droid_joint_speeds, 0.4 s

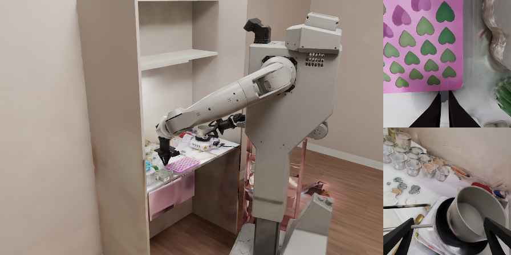R joints 32 -15 1 125 5 -28 -1, 439 -256 137, 91 0 -41, 13 -95 29, 89. L joints 63 27 -96 -75 -54 -53 49, 589 50 18, -1 0 -100, 40 92 -1, 9. Camera -230 1677 897, 35 -87 -34, -93 -38 0

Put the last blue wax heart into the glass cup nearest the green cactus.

[0.00, 0.00, 0.00, 0.00, 0.00, 0.00, 0.00, 0.01, 0.14, 0.02, 0.06, -0.06, 0.50, 0.09, 0.41, 0.96]
